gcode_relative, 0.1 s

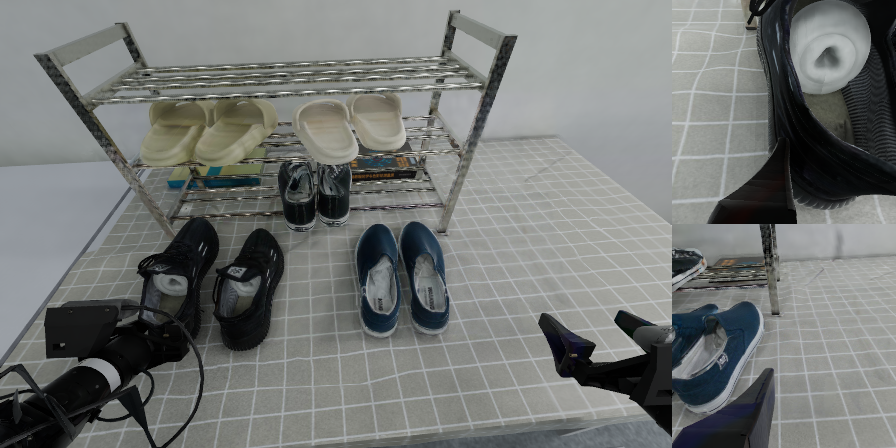R 169 -295 139, 93 -1 -36, -1 -100 -1, 100. L 231 328 68, 79 -2 -61, -2 -100 1, 69. Camera 15 43 504, 70 -1 -71, -4 -100 -2

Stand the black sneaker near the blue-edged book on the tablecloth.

T2 G91 G1 X0.3 Y0.3 Z-2.1 A0.3 B1.2 C0.1 S49.8
